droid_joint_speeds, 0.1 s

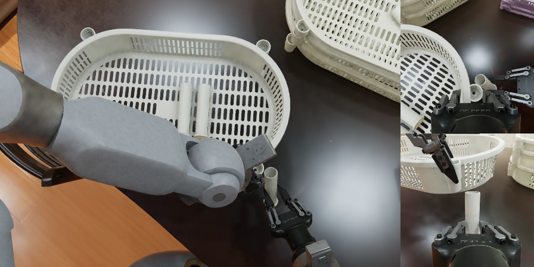R joints -28 18 -82 126 51 18 44, 319 -164 88, 77 35 -54, 39 -92 -4, 27. L joints -40 -79 94 -112 -134 24 -34, 350 -119 176, 21 -32 -92, -86 -51 -2, 41. Camera 171 -17 1194, 23 1 -97, 6 -100 0

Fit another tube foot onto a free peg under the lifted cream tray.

[-0.06, 0.10, -0.05, -0.04, -0.23, -0.06, 0.18, 1.00, 0.00, -0.03, -0.02, 0.02, -0.04, 0.00, -0.02, 1.00]
